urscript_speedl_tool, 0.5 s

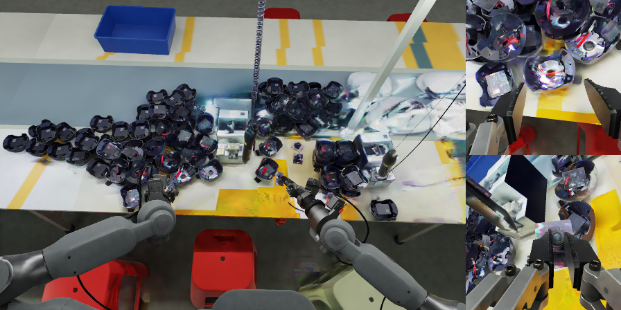R 194 993 463, -37 47 80, 77 63 -1, 15. L -251 974 410, -20 79 58, 98 16 13, 53. Camera 1148, 0 87 49, 100 0 0

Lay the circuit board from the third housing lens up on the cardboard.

speedl(in_tool([0.094, 0.166, 0.101, -0.79, -0.24, -0.53]), a=5) # right
rq_move(255) # right
speedl(in_tool([-0.048, -0.150, 0.143, 0.44, -0.23, -0.33]), a=5) # left
rq_move(120) # left
